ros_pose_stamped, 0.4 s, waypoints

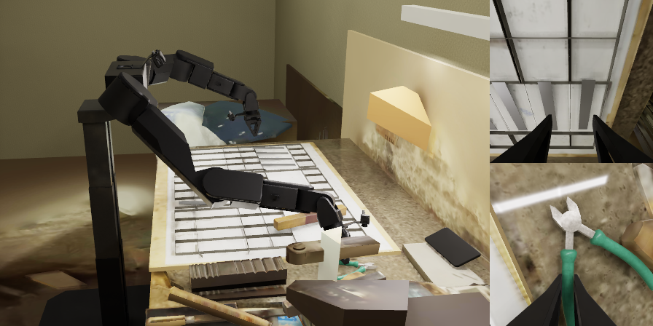R 597 -474 3, 29 -42 -86, -38 -88 29, 12. L 490 507 89, 13 -1 -99, 2 100 -1, 43. Camera 129 -1758 781, 13 93 -34, 99 -14 0
right_pose: {position: {x: 0.5972, y: -0.4745, z: 0.0034}, orientation: {x: 0.951, y: -0.165, z: 0.185, w: 0.187}}
right_gripper: {position: 0.0120}
left_pose: {position: {x: 0.4905, y: 0.5070, z: 0.0891}, orientation: {x: 0.010, y: 0.998, z: -0.004, w: 0.068}}
left_gripper: {position: 0.0430}

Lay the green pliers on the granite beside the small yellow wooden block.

right_pose: {position: {x: 0.5995, y: -0.4729, z: 0.0054}, orientation: {x: 0.952, y: -0.162, z: 0.190, w: 0.179}}
right_gripper: {position: 0.0000}
left_pose: {position: {x: 0.4910, y: 0.5069, z: 0.0887}, orientation: {x: 0.009, y: 0.998, z: -0.003, w: 0.070}}
left_gripper: {position: 0.0437}
